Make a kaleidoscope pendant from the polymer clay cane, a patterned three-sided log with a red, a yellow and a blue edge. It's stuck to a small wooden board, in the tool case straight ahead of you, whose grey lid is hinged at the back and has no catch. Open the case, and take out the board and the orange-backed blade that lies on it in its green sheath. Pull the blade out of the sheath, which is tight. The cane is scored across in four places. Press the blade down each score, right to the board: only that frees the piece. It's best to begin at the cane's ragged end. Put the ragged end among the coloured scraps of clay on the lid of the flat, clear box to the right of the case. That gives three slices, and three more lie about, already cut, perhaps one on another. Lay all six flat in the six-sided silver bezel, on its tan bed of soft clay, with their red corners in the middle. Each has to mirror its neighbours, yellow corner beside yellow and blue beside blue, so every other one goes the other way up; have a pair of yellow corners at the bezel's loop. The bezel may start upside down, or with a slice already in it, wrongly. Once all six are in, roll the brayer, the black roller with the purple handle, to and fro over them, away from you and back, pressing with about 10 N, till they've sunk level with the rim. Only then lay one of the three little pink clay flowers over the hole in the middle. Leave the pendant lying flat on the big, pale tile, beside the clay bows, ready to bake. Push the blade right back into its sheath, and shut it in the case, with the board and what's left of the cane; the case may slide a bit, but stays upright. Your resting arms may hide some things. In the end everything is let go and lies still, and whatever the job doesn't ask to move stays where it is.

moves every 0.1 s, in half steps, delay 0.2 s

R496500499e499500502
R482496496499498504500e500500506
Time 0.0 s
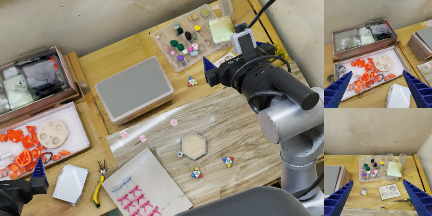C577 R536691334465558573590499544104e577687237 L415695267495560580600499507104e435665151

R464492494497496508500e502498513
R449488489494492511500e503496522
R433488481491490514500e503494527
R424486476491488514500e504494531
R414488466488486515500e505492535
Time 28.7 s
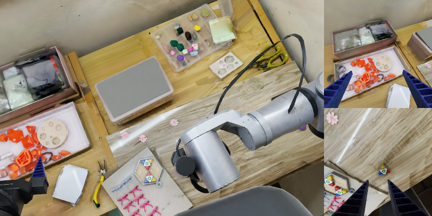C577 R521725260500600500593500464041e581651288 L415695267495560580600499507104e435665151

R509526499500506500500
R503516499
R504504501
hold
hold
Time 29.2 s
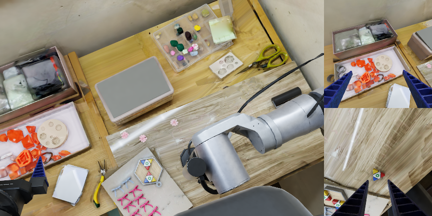C577 R524729259500600499586500448041e586652286 L415695267495560580600499507104e435665151

R501510498500502500500
R501516496500504500500
R502518494501504498500
R499514496500504500500
R501508496
R503510499
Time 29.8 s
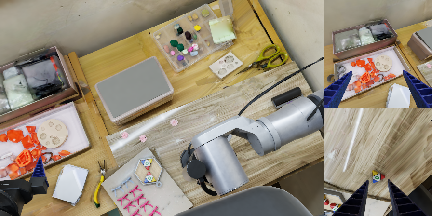C577 R524731259500600500584500446041e587653286 L415695267495560580600499507104e435665151

R502512501
R502512501
R500510500
R500506500
hold
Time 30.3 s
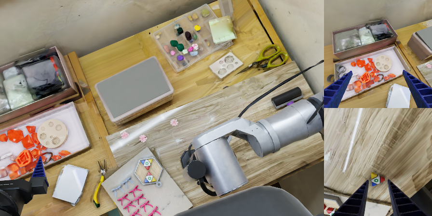C577 R524734259500600500584500446041e587655285 L415695267495560580600499507104e435665151

hold
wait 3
R500500500500500500482
R500500500500500500482
R498500499500500500489
R498500499500500500495
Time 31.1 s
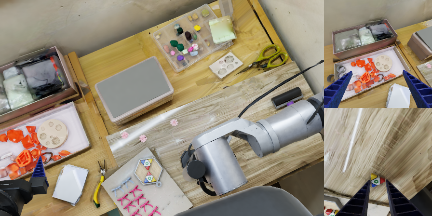C577 R524735259500600500584500446031e587655285 L415695267495560580600499507104e435665151

R500500500500500500495
R502500501501500498495
R502500501501500498505
hold
R500480500
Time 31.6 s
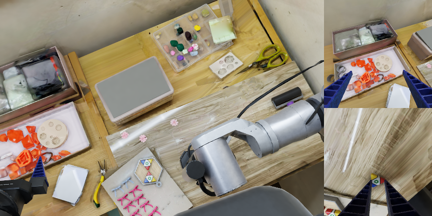C577 R524735258500600500584500446027e586655285 L415695267495560580600499507104e435665151

R500460500
R470448502501474503500
R444446504501448503500
R418466503501432503500
R411490507502424501500
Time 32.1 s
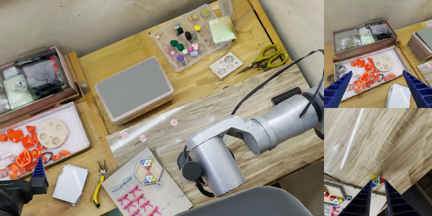C577 R521727258501600499591499458027e581652287 L415695267495560580600499507104e435665151

R409500505500422500500
R409500505502422501500e392470499
R418500503502430501500e405470493
R427498504503436499500
R441502505503450499500
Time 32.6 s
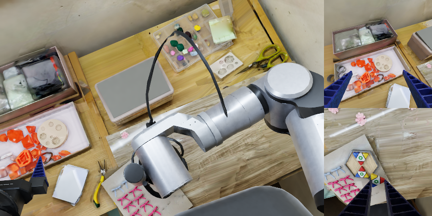C577 R498724257500600499596501530027e555646289 L415695267495560580600499507104e435665151

R451506502500460500500
R476514502500480500500
R490518503
R499514502
R501504498
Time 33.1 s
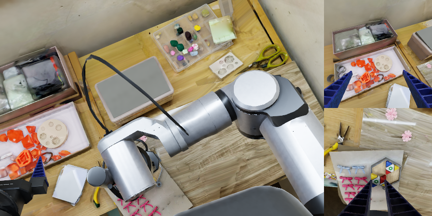C577 R486726258500600500579500562027e541643286 L415695267495560580600499507104e435665151

hold
hold
R500504500500498500500
R500508500
R500510500
R500510500
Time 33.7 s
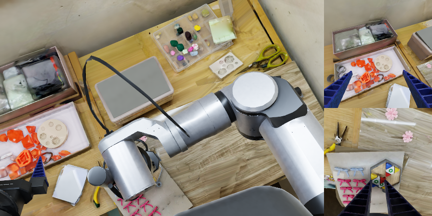C577 R486728258500600500578500562027e541644285 L415695267495560580600499507104e435665151

R500506500
hold
hold
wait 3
R500498500500498500514
R500498500500498500511
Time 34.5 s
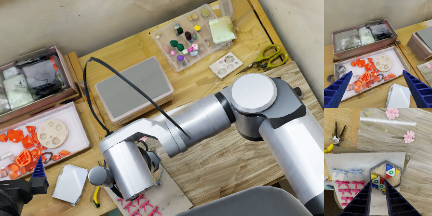C577 R486729258500600500578500562027e541645285 L415695267495560580600499507104e435665151

R500500500500500500506
hold
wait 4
R500478500
R500458500
R521446524
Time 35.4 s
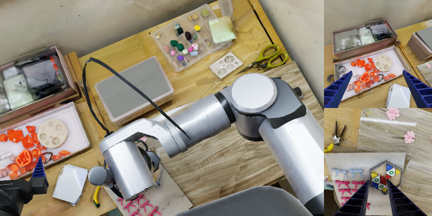C577 R486729258500600500578500563038e542644286 L415695267495560580600499507104e435666151

R546444545
R562460566 L526510509490496499484
R571478571 L553518518478492497484
R578486574 L586518532472492495467
R577486571 L599524537467488493475
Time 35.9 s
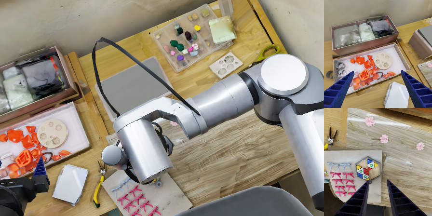C577 R496718268500600500578500563038e553638292 L417697267493565576599499511093e434668156

R574484572 L609524540467490493463
R576484573 L606524541466490495474
R574486574501498503500 L604530541472490496467e491502660
R573488576 L602530542480490497479e450448644
R570488579503496503505 L594536535492490504479
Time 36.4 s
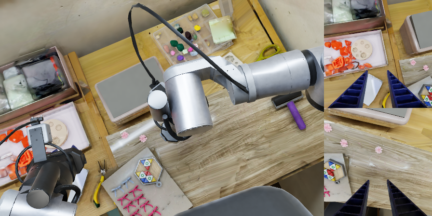C577 R516714288500600500577500564038e576631296 L442705275489586550597498526035e429677192

R568488585506494506505 L589538537505490510488
R565490586508490507508 L599544532518492510487e550514558
R563492587508488507506 L592544534530492517493e566528536
R560492589507486509509 L596548529540494520500
R561492591509486510507 L595550531547494523500
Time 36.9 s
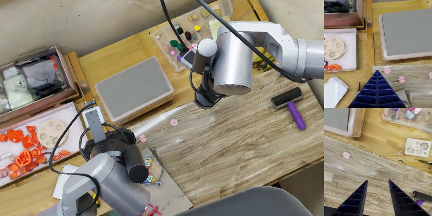C577 R533711310495600505571500571046e594625292 L466714286478582553592500538000e432675216

R554494582509488510508 L585548523543494521500
R547494571507490509505 L570544518537494521500e601536478
R535496552506494506505 L550534515528496518500e584528472
R529496540505496504500 L534532505517496512500
R513498517 L514516503509498505500
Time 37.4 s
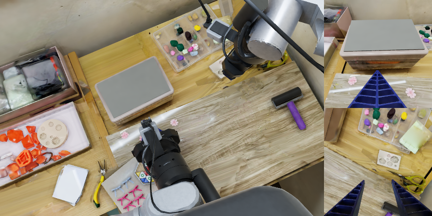C577 R546710330485598511560500580058e604622288 L488723295461548578589499545000e454684216

R508498507 L504506499
hold
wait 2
L494502513
L486502527
L481500531
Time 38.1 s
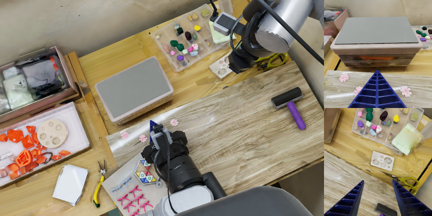C577 R549709334484598512559500581060e606622287 L491726296459543580589500546000e461685215

L482500528
L486500521e503500499
L488500515e503502497
L494494506
L499486504
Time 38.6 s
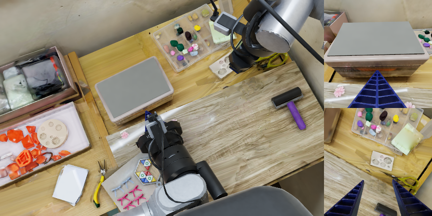C577 R549709334484598512559500581060e606622287 L487726302459542581589500546000e460684217

L498476506
L495472509
L490462518
L487454525
L483440532
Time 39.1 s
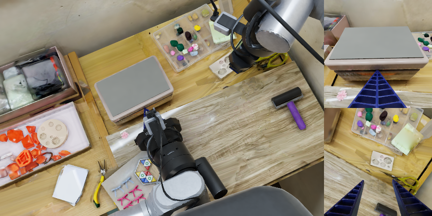C577 R549709334484598512559500581060e606622287 L487721304459543580589500546000e459684218

L481432536
L478430545e497490522
L473434552e498488525
L471446558
L469450564
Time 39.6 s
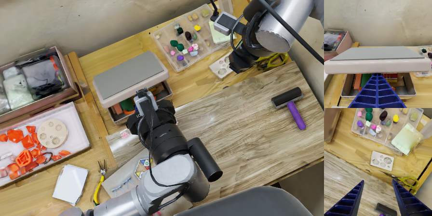C577 R549709334484598512559500581060e606622287 L482706313459543580589501546000e456681223

L467464558
L470476549
L476486538
L481492531
L484496526e487480525
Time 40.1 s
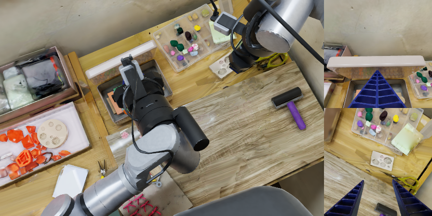C577 R549709334484598512559500581060e606622287 L475697327459543581589500546000e454676231

L486498521e485478524
L490496518
L494498513
L492500510
L492500510
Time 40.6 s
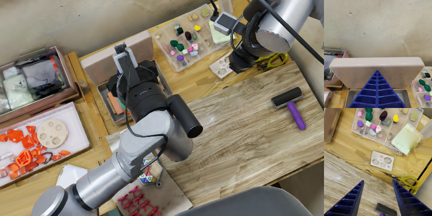C577 R549709334484598512559500581060e606622287 L472696332459543581589500546000e452672235

L492500510e490484516
L492500510e488482517
L492498510
L498502506
hold
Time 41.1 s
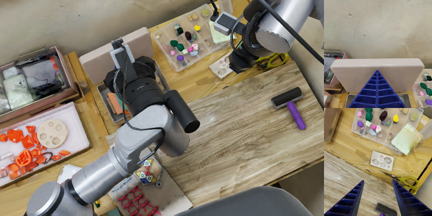C577 R549709334484598512559500581060e606622287 L470696335459543581589500546000e450670237

hold
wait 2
L510498482
L519496464
L523506445481522506514
L520514431464544513508
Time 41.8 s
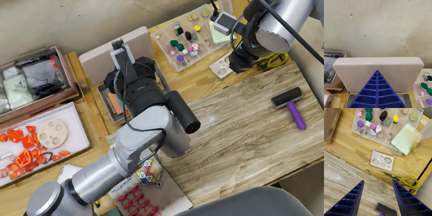C577 R549709334484598512559500581060e606622287 L471696333458542580589500546000e449670237

L501516443457552513510
L495518460451558513505
L483514475452558515511
L479512482454558516508
L474516484452558517512
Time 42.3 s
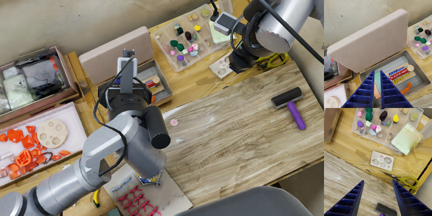C577 R549709334484598512559500581060e606622287 L474702318487570570598521498015e434664234

L471516486452556517508
L473518486450556516512
L471522486450556516508
L473526486454552516510
L476530485457546515507
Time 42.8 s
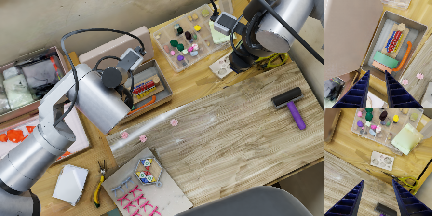C577 R549709334484598512559500581060e606622287 L469708312504595532574518435034e428649242

L483536488467532510506
L486544491478522507500
L490540492488510504500
L496528499
L498514499
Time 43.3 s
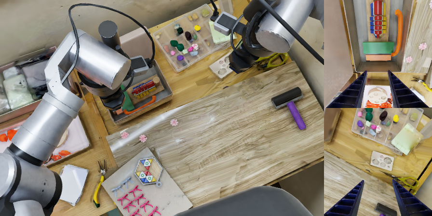C577 R549709334484598512559500581060e606622287 L465718309501600501546501411044e439644251

L499506497
Le497492501
Le497492503
L496500501
hold
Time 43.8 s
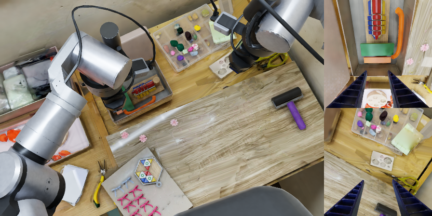C577 R549709334484598512559500581060e605622288 L465720309501600500546500411044e440644252

hold
R470502494499482496500 L492484493
R442504490498464493500 L484466484
R412506486499450491495 L476450464494486487500
R407506487500442487495 L470440445487470476500
R398506484500438487494 L465450437480452466500
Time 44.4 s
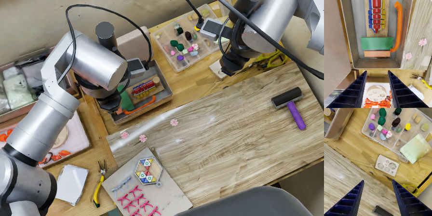C577 R541710332485599509543499590059e598624291 L462716306502600499548498413044e435642250

R402506485500440487500 L472464433475444455500e428492445
R403506486500440487495 L469474430471440454493e427496435
R403506487500440487500 L466474433473438457493
R405510488500444489495 L470474434473442457494
R409512487500448489500 L470474439475444457500
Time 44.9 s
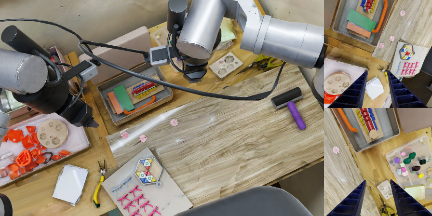C577 R515712327494600501485498599051e573628296 L455704289542590488575459448040e417640236

R433526492501468492500 L474480447479452463500
R451536496501488496500 L476484454483460471500e462498426
R474534502 L487486466486470478500e472492441
R484524499 L485494469488478485500
R494514500 L495496483495488490500
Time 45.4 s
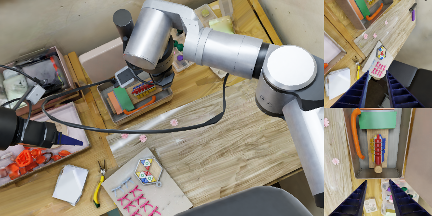C577 R497718325500600500455500589047e550632293 L449698275573568498568427493036e406643217

R496506499 L497500497
hold
hold
hold
hold
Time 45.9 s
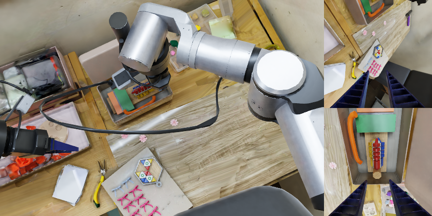C577 R495721324500600500455500589047e546633291 L447697272577564501564423501036e404643211

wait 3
R501514498
R499528496
R502534494
R501528498
R503522499
R503516499
R503514499
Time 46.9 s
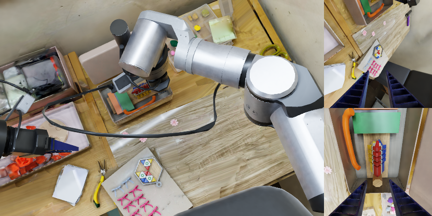C577 R495727324500600500455500589047e545636290 L447697272577564502564423501036e404643212

R501510498
R501510498
R500512500
R502514501
R503510499
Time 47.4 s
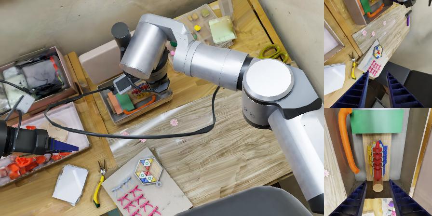C577 R495730324500600500455500589047e544638289 L447697272577564502564423501036e404643212

R503506499
R500502500
hold
hold
hold
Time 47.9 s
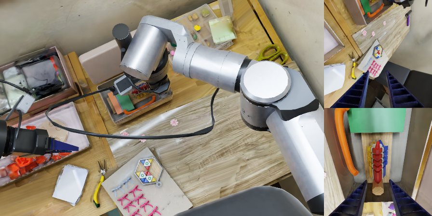C577 R495731324500600500455500589047e544639289 L447697272577564502564423501036e404643212

hold
R499500497500500500479
R499500497500500500479
R501500498500500500488
hold
hold
